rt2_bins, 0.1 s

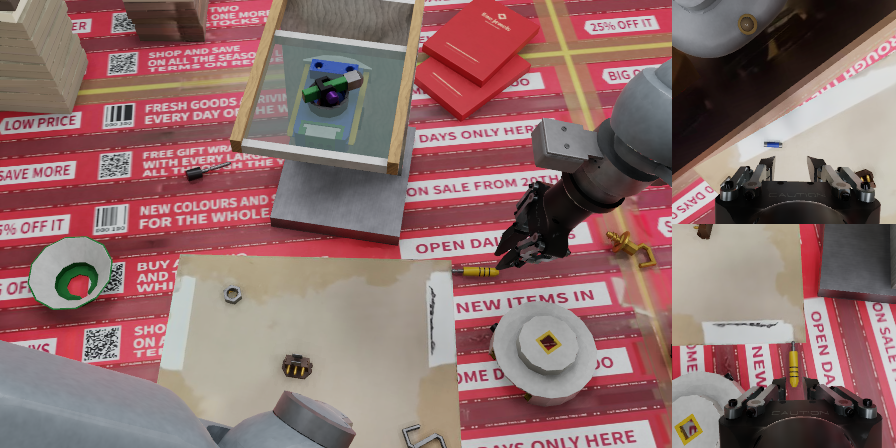R 527 -224 45, 6 33 -94, 99 -16 0, 19. L 314 -2 48, 28 -18 -94, 62 78 3, 36. Camera 126 24 840, 51 -6 -86, -11 -99 0

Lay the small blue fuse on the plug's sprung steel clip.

0 128 128 128 128 128 128 209 123 126 126 130 134 122 162
